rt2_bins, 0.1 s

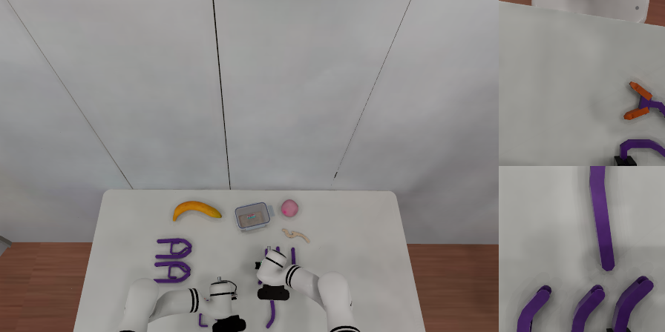R 413 -102 14, 24 -1 -97, 3 100 0, 12. L 306 51 10, 17 3 -98, -13 99 0, 6. Camera 67 -22 1351, 50 -1 -87, -1 -100 1

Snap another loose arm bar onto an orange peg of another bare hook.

0 128 128 128 128 128 128 255 127 128 129 128 128 128 255
